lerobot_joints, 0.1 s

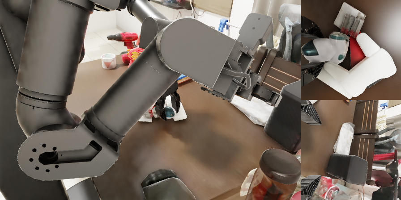R joints 22 -12 -30 -153 1 72 45, 374 -329 273, 78 23 -58, 26 -96 -3, 105. L joints -68 6 -104 -88 -100 -68 -25, 321 -50 35, 15 -8 -98, 98 15 14, 52. Camera -109 -639 598, 41 71 -56, 86 -50 -1
{"right_j1.pos": 22.0, "right_j2.pos": -11.7, "right_j3.pos": -29.8, "right_j4.pos": -153.0, "right_j5.pos": 0.7, "right_j6.pos": 71.9, "right_j7.pos": 45.5, "right_grip.pos": 100, "left_j1.pos": -68.2, "left_j2.pos": 6.3, "left_j3.pos": -103.6, "left_j4.pos": -87.6, "left_j5.pos": -100.1, "left_j6.pos": -67.5, "left_j7.pos": -24.5, "left_grip.pos": 49}

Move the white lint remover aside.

{"right_j1.pos": 22.0, "right_j2.pos": -11.7, "right_j3.pos": -29.8, "right_j4.pos": -153.0, "right_j5.pos": 0.7, "right_j6.pos": 71.9, "right_j7.pos": 45.5, "right_grip.pos": 100, "left_j1.pos": -68.4, "left_j2.pos": 6.3, "left_j3.pos": -103.3, "left_j4.pos": -87.9, "left_j5.pos": -99.8, "left_j6.pos": -67.7, "left_j7.pos": -24.8, "left_grip.pos": 10}
